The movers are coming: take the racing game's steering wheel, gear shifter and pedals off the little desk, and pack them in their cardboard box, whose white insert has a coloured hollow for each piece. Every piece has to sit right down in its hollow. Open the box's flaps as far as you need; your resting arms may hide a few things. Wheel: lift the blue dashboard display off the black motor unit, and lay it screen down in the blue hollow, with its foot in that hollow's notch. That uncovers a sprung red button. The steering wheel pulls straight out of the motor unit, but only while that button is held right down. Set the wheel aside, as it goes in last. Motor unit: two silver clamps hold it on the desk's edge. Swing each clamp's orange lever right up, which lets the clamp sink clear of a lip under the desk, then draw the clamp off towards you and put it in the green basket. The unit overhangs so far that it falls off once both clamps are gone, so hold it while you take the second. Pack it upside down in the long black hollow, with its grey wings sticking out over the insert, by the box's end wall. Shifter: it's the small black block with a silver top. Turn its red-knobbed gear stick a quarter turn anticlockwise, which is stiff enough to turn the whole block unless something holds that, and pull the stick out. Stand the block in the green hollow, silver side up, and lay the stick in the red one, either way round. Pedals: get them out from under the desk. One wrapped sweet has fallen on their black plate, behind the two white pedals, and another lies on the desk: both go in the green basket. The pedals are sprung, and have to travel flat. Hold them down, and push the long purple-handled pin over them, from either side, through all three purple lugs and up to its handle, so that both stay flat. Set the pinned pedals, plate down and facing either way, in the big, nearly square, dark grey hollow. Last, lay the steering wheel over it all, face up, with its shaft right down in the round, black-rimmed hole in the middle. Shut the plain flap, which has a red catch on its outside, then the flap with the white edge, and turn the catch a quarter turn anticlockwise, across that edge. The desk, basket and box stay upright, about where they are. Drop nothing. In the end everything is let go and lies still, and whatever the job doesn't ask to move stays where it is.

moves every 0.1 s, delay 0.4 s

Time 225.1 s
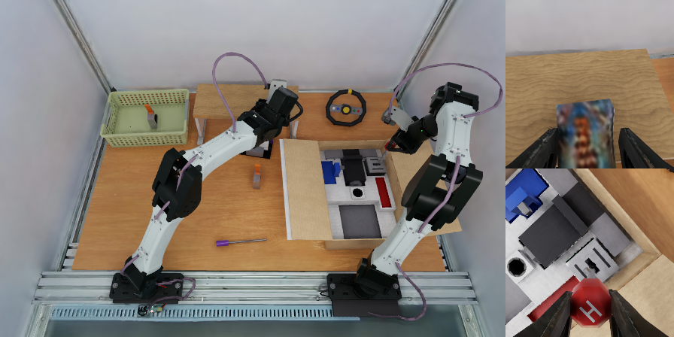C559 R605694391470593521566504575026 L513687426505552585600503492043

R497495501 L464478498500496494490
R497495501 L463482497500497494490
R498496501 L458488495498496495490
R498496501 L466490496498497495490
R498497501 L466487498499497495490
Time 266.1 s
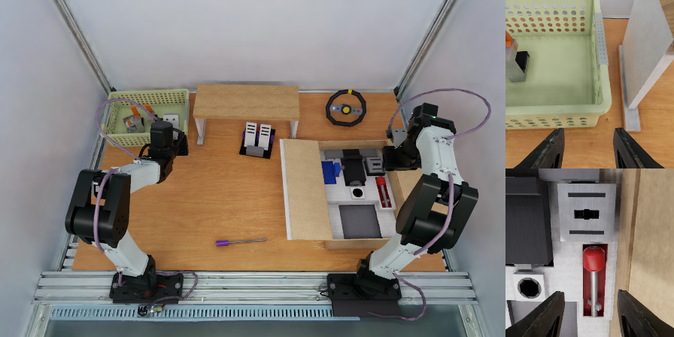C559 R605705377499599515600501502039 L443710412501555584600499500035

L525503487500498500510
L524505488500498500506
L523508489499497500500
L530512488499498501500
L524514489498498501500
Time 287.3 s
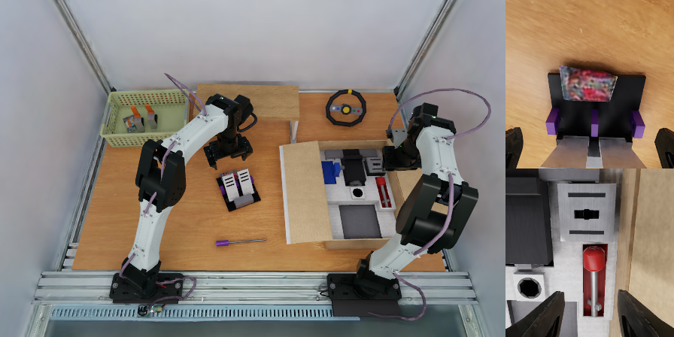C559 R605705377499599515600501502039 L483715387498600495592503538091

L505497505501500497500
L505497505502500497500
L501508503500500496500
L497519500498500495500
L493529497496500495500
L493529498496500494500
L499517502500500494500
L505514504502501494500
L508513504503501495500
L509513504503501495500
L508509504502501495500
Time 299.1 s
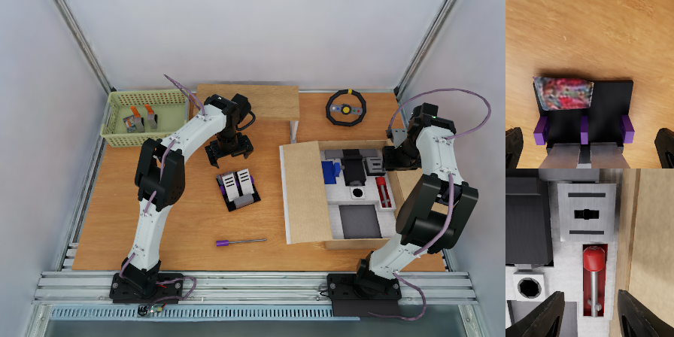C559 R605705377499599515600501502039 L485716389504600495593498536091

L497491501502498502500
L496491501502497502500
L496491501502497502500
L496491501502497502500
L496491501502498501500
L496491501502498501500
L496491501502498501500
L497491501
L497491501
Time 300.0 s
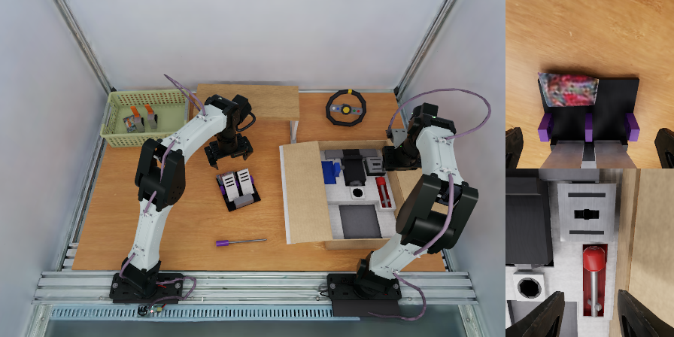C559 R605705377499599515600501502039 L484716388502600495593500537091

L497491501
L498491501
L498491500
L498491500
L497491501
L497491501
L497491501
L498491501
L498491500
L498491501
L497491501
L497491501
L497491501
L498491500
L498491501
L498491501
L497491501
L497491501
L497491501
L498491501
L498491501
L498491501
L499491501
L499491501
L499491501
L499492501
L499491501
L499491501
L499491501
L499491501
L499491501
L499492502
L499492502
L500492502
L501492502
L501492501
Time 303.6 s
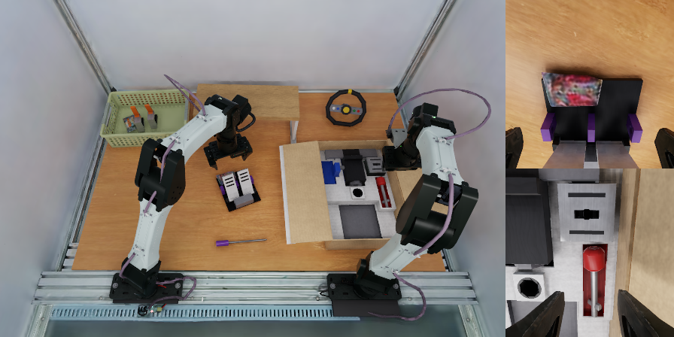C559 R605705377499599515600501502039 L483716388501600494593501538091

L496503498500500499494
L492514495498500498494
L488524492496500497500
L489530492495500496500
L494522498498500495500
L501519502500501494500
L505517503502502495500
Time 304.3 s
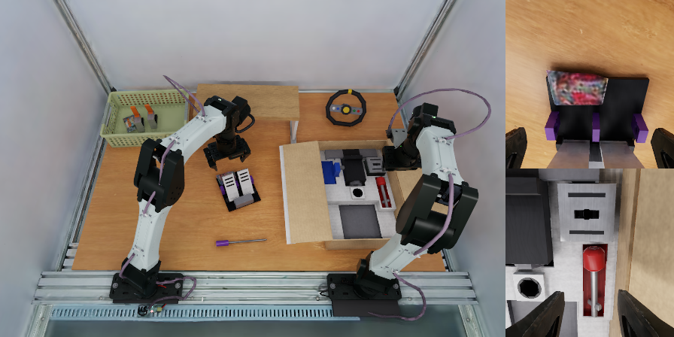C559 R605705377499599515600501502039 L481719385499600491592504538086

L506518501502503495500
L505514501501503496500
L505513501501503496500
L505511501501503496500
L505513499500502496500
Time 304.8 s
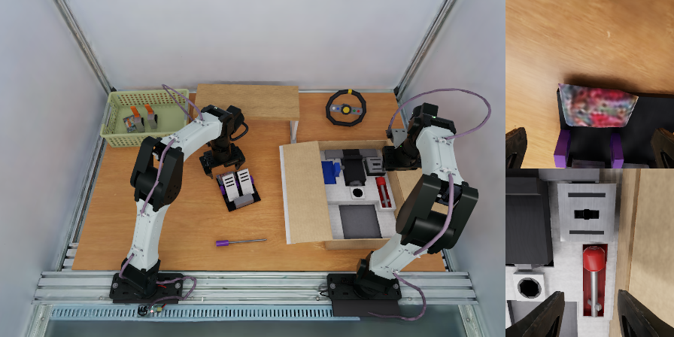C559 R605705377499599515600501502039 L478727385501599489591504540086

L504515498500502497500
L505514498500502497500
L504515498500502497500
L504512499499502497500
L504510499499502497500
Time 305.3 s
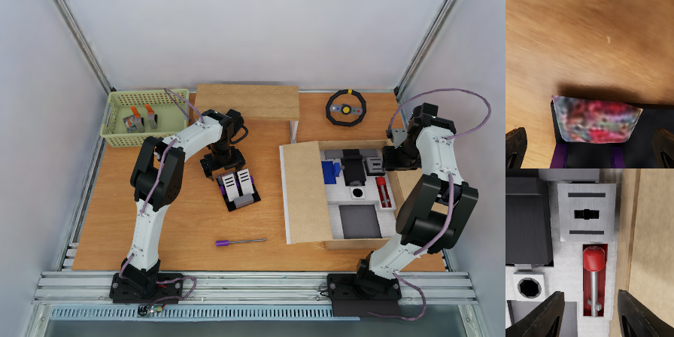C559 R605705377499599515600501502039 L478730384501599490592503540086

L504509499499502497500
L504508498499502498500
L504508498499502498500
L503508497498502498500
L503508498498502498500
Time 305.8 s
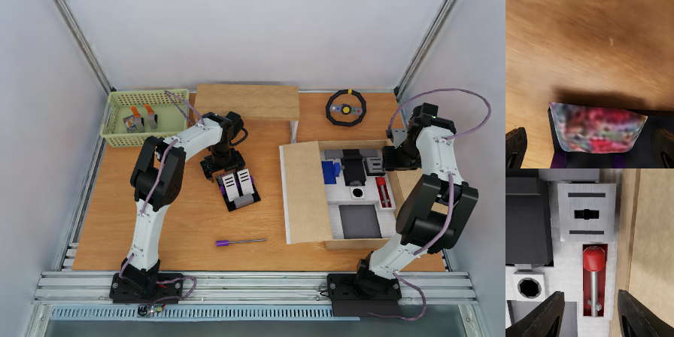C559 R605705377499599515600501502039 L478732385502600491592502540086

L503508498498502498500
L503508498499502498500
L504508499499502498500
L503508499499502498500
L503508498499502498500
L503508498499502498500
L503508498499502498500
L503508498498502498500
L502508497498502498500
L502508497498502498500
L502508497498502499500
L502508497498502499500
L502508497498502499500
L502508497
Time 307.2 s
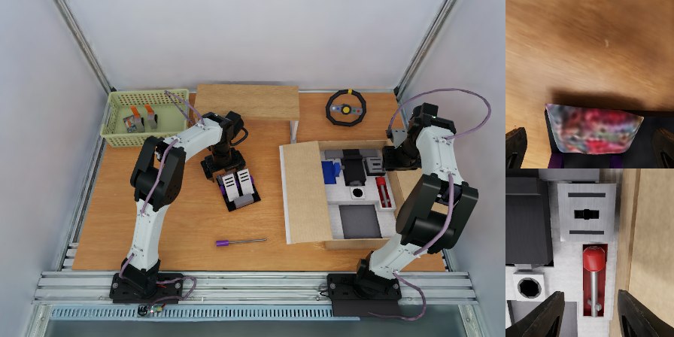C559 R605705377499599515600501502039 L479732385503600491592501540086

L502508497
L502508497
L501508497
L500507497
L500506498
L500505499
L500505499
L499505499
L500505499
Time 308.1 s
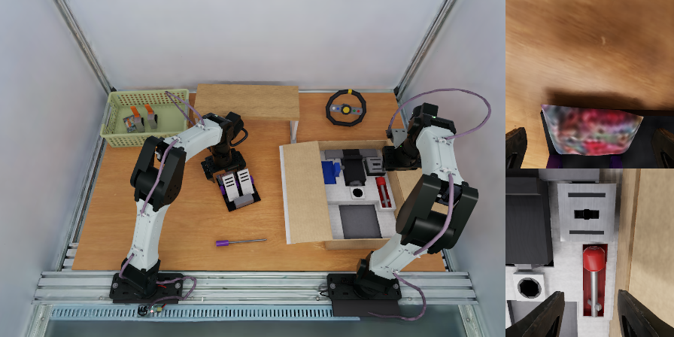C559 R605705377499599515600501502039 L479732385504599491592500539086

L499505499
L500505498
L499505499
L500505499
L499505499
L500507498
L499510497
L499510497
L499508498
L500506499
L500505499
L500505499
L500505499
L500505499
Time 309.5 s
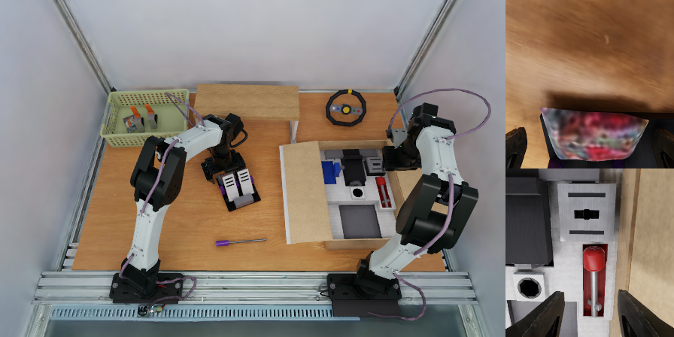C559 R605705377499599515600501502039 L479733384504599490592500539086

L500505499
L499505499
L499505499
L499505499
L500505499
L500505499
L500505499
L500505499
L500505499499500500462
L500504499499500500462
L499504499499500501475
L500504499499500500490
L500505499499500500490
L499504499499500500490
L500505499
L500504499
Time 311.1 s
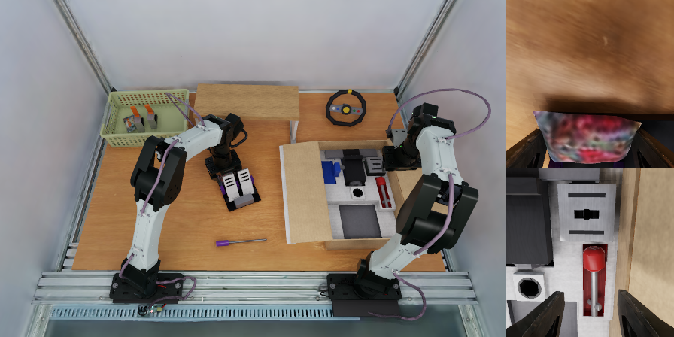C559 R605705377499599515600501502039 L479733384504599490592500539059

L500505498
L500504498
L500504499
L500504499
L500504499
L500504499
L500504498
L500504498
L500504498
L500504499
L500504499
L500495500
L500486501
L499475502
L500464504
L498445505
L496431503
L485424500503501502490
L473424496505502503490
L455429492510504505490
L461442495510504504490
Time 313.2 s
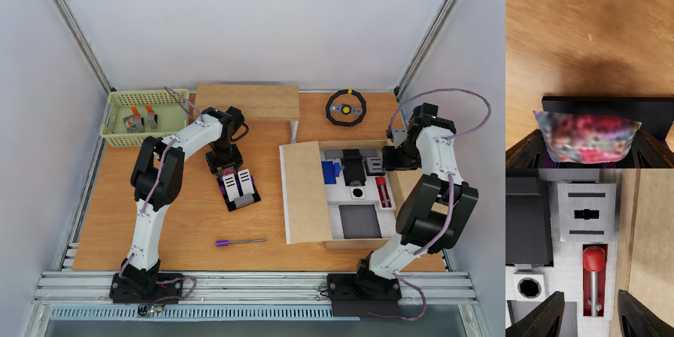C559 R605705377499599515600501502039 L481723387505599491593498538059

L455441500515505505490
L449447504518507506490
L441451508520509508490
L440456518522509508490
L447460528524509507490
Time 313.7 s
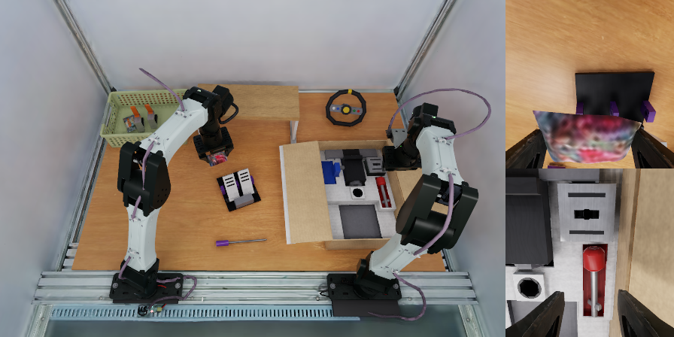C559 R605705377499599515600501502039 L472702388505600500594495535059

L456469532523509506490
L462480537521509506490
L465485542521509506490
L467485546522508505490
L470487549522508505490
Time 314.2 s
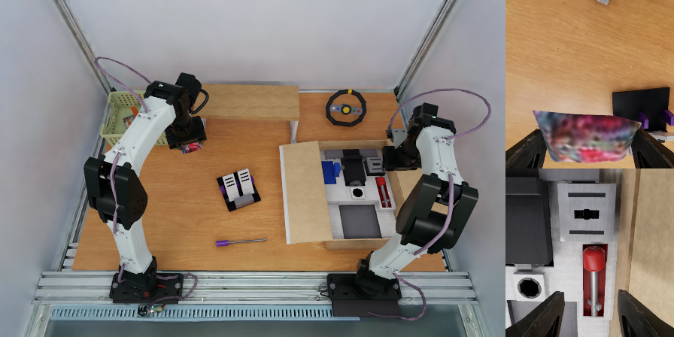C559 R605705377499599515600501502039 L453691392500598518597495526059

L473489551522507505490
L475492552521506505490
L478499553519506504490
L478505554517505504490
L480508555516505504490
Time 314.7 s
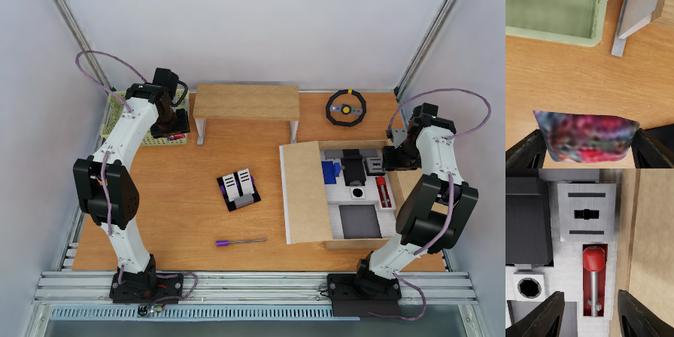C559 R605705377499599515600501502039 L441692405499594534599495516059

L481507555517505503490
L483504555517505503490
L483501556518505502490
L484500556518505502490
L485498558519505502490
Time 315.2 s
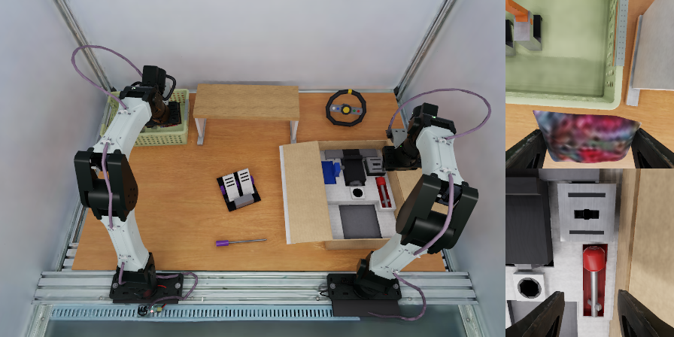C559 R605705377499599515600501502039 L433699420497589546599498510059

L486493557519504502490
L488498550518503502490
L491505543517503501490
L493500533515502501490
L495507524512501500490
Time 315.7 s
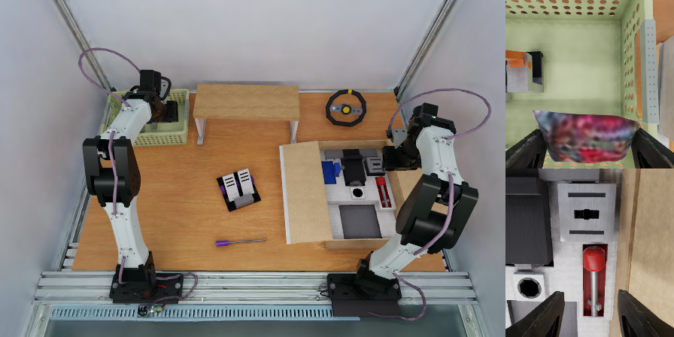C559 R605705377499599515600501502039 L427710435498584554600499504059

L496511517510500500490
L497514514509500500490
L497508513508499500490
L496504513508499500490
L496499514508499500490
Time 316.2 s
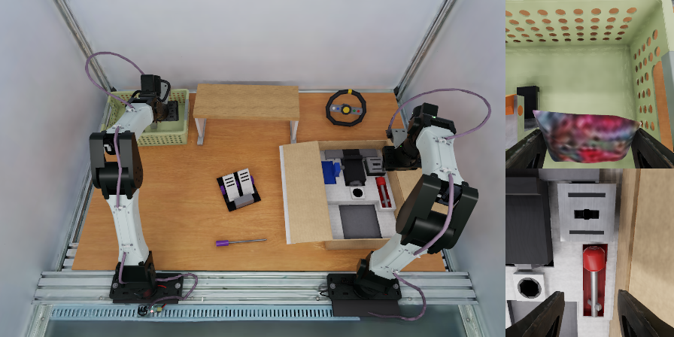C559 R605705377499599515600501502039 L426718442499579561600500501059

L496498514508499500490
L497500513507499500490
L496501511506499500490
L497500510506499500490
L496498510506499500490
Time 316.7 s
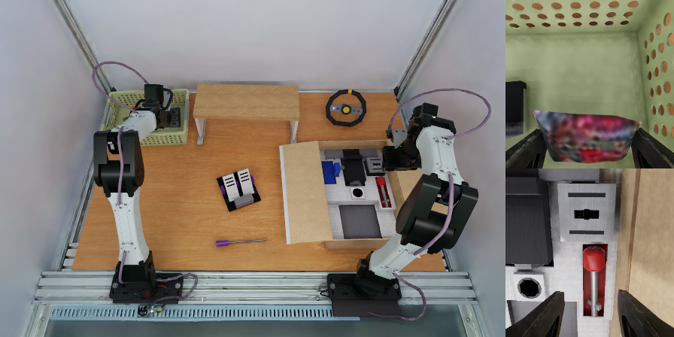C559 R605705377499599515600501502039 L426726443500579562600500501059

L497497510507499500490
L496496511507499500490
L496494510506499500490
L496491511506499500490
L497490510506499500490
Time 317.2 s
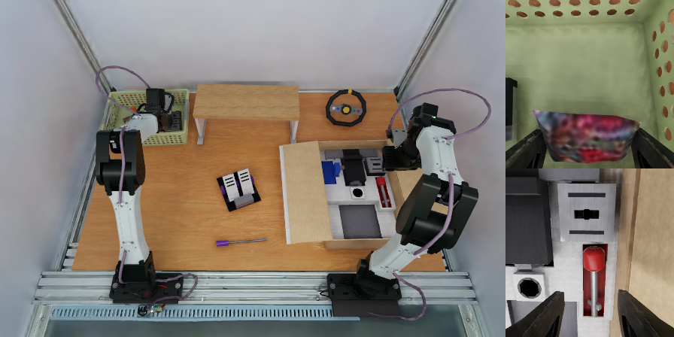C559 R605705377499599515600501502039 L426730443500579562600500501059

L496488510506499500490
L497489510506499500490
L496489510506499500490
L496489510506499500490
L496489509505499500490
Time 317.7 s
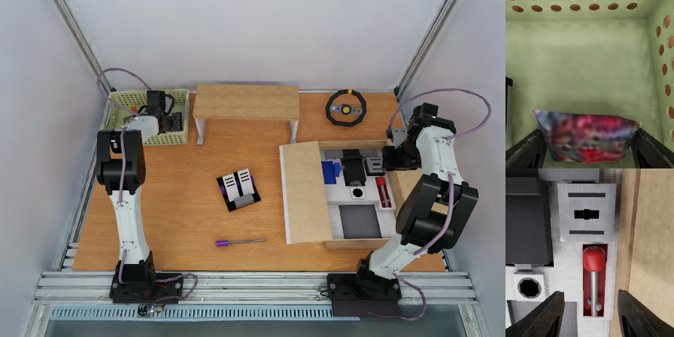C559 R605705377499599515600501502039 L426731443500578562600500501059

L497490509505499500490
L497490509505499500490
L497490509505499500490
L496490509505499500490
L496489509505499500490
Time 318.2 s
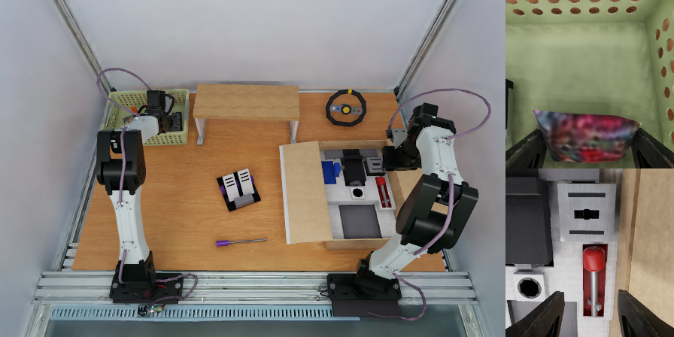C559 R605705377499599515600501502039 L426731443500578563600500501059

L497490508505499500490
L497491508504499500490
L497491508504499500490
L497491507504499500490
L497491507504499500490
L497491507504499500490
L497490507504499500490
L497491507504499500490
L497491507504499500490
L497491506504499500490
L497492506503499500490
L497492506503499500490
L497492505503499500490
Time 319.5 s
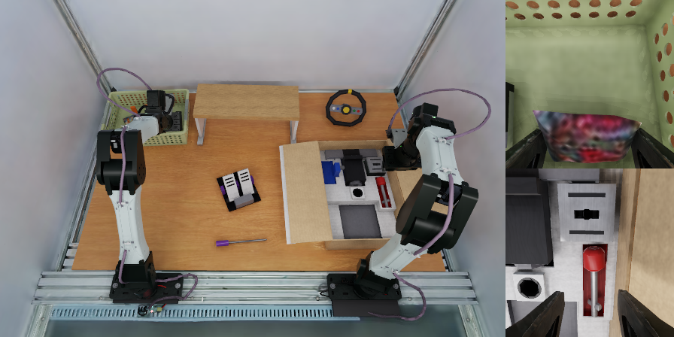C559 R605705377499599515600501502039 L426731444500577564600500501059

L497492505503499500490
L497492505503499500490
L497492505503499500490
L497492505503499500490
L497493505
L498493504
L499494503
L500495503
L500495503
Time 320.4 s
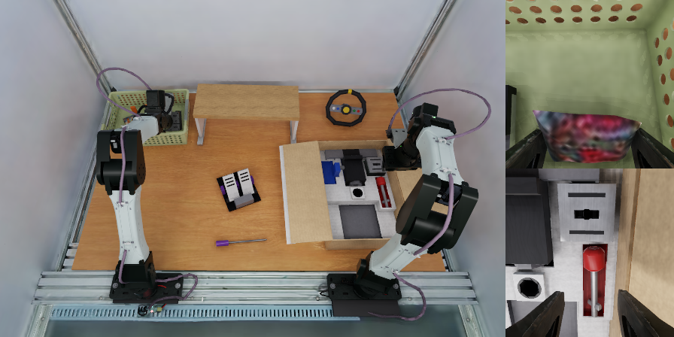C559 R605705377499599515600501502039 L425730444499576565600500502059

L500495503
L500495502
L500495502
L500495502
L500495502
L500495502501500500514
L500495502501500500514
L500495502501500500512
L500495502
L500480502
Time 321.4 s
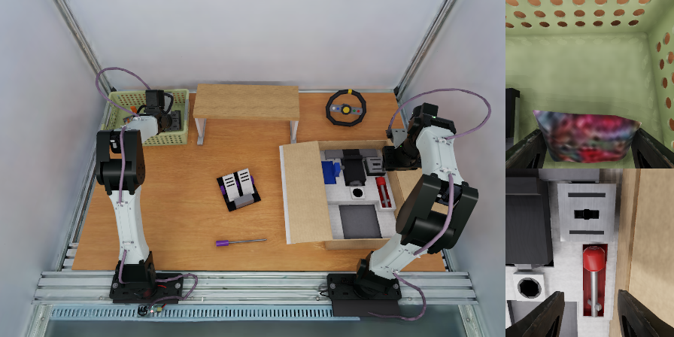C559 R605705377499599515600501502039 L425730445499576565600500502060

L500465502
L500443500
L500425497
L501413492
L502410488501501500500
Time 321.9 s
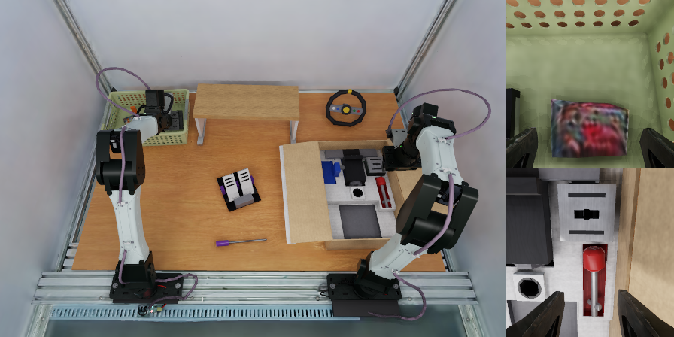C559 R605705377499599515600501502039 L425729445499576565600500502071

L510437474498506501500
L518467459495511502500
L524491450492514503500
L529503447491517503500
L532502450493519503500
